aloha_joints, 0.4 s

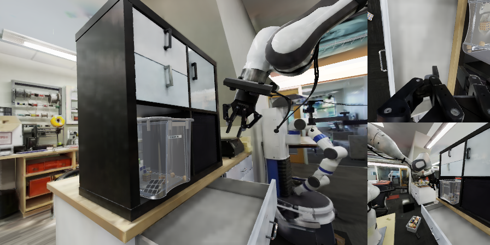R joints -13 -20 9 -139 4 144 83, 539 -37 263, 41 -4 -91, 91 1 41, 36. Camera 376 518 284, 57 -82 4, -82 -57 -6
[-0.228, -0.345, 0.156, -2.428, 0.071, 2.519, 1.446, 0.41]

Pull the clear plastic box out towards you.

[-0.229, -0.114, 0.221, -2.024, 0.021, 2.409, 1.553, 0.49]
